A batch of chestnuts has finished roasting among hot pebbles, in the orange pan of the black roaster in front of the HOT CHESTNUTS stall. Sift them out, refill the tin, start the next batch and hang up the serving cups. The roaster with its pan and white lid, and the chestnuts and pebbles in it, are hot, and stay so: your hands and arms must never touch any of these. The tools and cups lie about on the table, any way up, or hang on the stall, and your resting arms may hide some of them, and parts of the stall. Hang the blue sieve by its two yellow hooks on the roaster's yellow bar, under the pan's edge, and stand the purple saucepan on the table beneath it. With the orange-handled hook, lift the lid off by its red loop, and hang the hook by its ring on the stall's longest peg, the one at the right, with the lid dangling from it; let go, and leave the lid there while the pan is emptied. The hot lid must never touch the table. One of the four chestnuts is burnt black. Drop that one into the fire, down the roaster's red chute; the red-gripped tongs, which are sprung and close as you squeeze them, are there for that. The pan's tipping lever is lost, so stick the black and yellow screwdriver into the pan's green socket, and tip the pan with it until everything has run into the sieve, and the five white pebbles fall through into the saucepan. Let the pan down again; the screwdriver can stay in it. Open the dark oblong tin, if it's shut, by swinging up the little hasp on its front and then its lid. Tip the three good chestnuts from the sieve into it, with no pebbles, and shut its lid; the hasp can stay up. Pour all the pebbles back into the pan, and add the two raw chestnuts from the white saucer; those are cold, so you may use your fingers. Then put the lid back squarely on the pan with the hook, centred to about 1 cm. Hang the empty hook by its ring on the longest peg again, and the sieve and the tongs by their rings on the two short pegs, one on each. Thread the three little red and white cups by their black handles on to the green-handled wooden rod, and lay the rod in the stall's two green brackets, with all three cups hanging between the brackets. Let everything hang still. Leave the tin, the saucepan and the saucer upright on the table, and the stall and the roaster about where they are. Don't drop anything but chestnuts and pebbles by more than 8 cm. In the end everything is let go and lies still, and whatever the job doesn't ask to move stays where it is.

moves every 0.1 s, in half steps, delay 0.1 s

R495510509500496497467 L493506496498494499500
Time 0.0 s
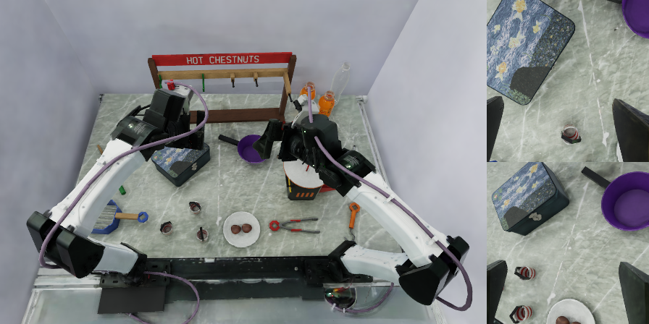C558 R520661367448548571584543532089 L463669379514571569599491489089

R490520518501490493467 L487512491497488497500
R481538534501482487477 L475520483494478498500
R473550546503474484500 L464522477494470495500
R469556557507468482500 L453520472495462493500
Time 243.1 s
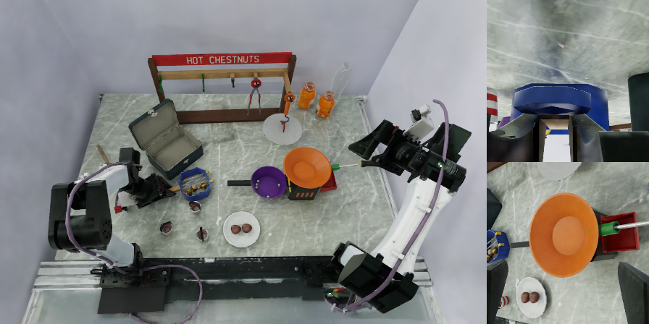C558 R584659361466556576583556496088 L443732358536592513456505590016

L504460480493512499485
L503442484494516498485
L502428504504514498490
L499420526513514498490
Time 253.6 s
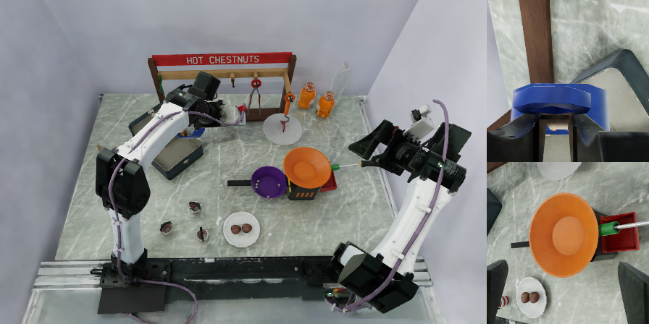C558 R584659361466556576583556496088 L478689408524582553511552415016

L482464508533486468490
L482440508538484462490
L486432509541484459490
L488438508541484459490
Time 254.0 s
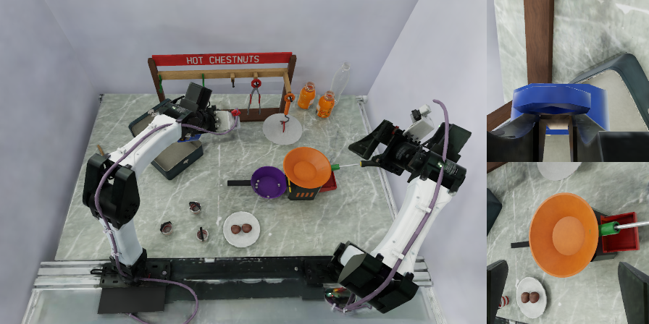C558 R584659361466556576583556496088 L474690407527575561520558421016

L488446508538484459490
L486452507538484459490
L485450505538484459490
L485448502541486462490
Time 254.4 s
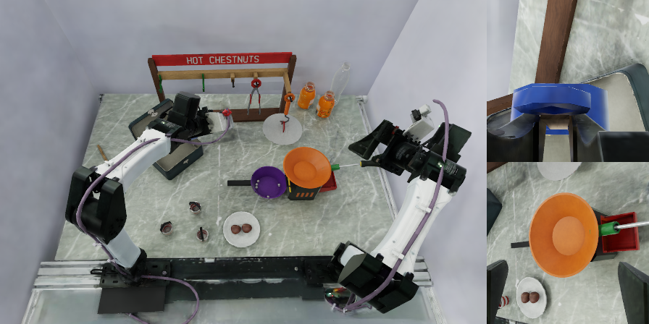C558 R584659361466556576583556496088 L471688406530562572534564431016

L486446501543486463490
L486446498543486463490
L486448495543486466490
L483448496543484466490
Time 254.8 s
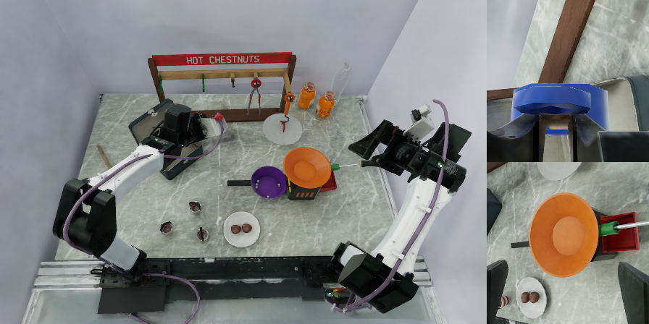C558 R584659361466556576583556496088 L468687403533549581545567441016

L478446494545482467490
L477446493545482467490
L475444492546482466490
L477444490546482466490
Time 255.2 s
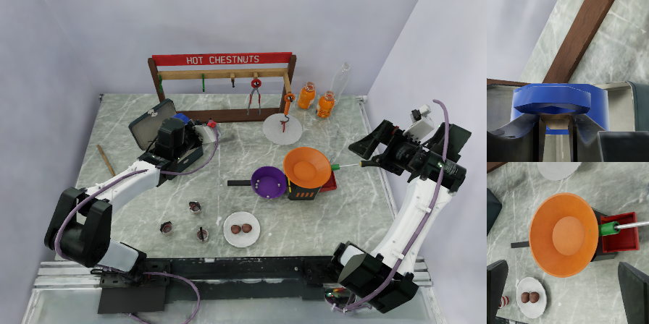C558 R584659361466556576583556496088 L465688401532535588555569453016

L476442487547482467490
L478442486548482470490
L480442483548482470490
L483440480548484470490
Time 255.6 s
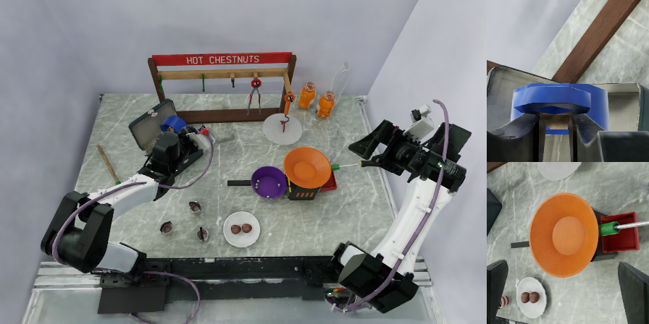C558 R584659361466556576583556496088 L461688398526520594565569467016

L486440477548486470490
L485446474546486471490
L484452473546484471490
L484462473543484472490
